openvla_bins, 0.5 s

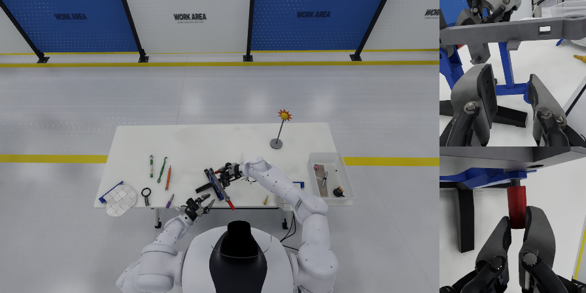R 8 135 1344, -75 14 65, -32 -93 -17, 15. L -44 270 1271, 75 -63 17, 65 68 -34, 31. Camera 1335, -3 -55 -84

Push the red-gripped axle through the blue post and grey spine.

128 128 128 128 128 128 0 123 125 144 184 89 155 67
